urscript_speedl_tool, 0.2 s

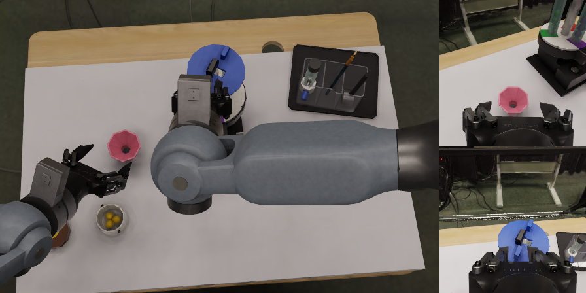R -22 893 417, 5 70 71, 100 -2 -5, 31. L -207 1045 335, 30 71 64, 90 0 -43, 82. Camera 1147, 0 95 32, 100 0 0

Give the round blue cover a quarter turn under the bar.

speedl(in_tool([-0.006, 0.010, -0.130, -0.01, -0.03, 0.01]), a=5) # right
rq_move(187) # right
speedl(in_tool([0.000, 0.000, 0.000, 0.00, 0.00, 0.00]), a=5) # left
rq_move(52) # left
